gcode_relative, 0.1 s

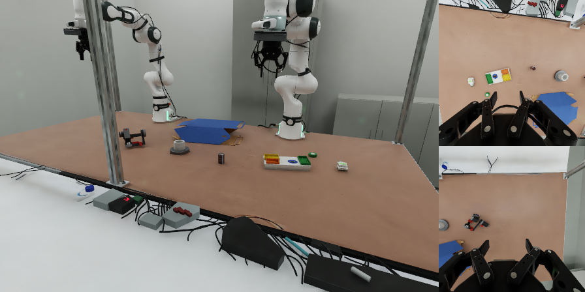R 575 -584 480, 4 -7 -100, -3 -100 7, 89. L 567 509 425, -4 -5 -100, 12 -99 4, 60. Camera 1665 804 487, -85 -41 -32, -43 90 0

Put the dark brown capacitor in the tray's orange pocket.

T2 G91 G1 X1.8 Y-6.2 Z-11.0 A-2.4 B0.7 C2.3 S60.1
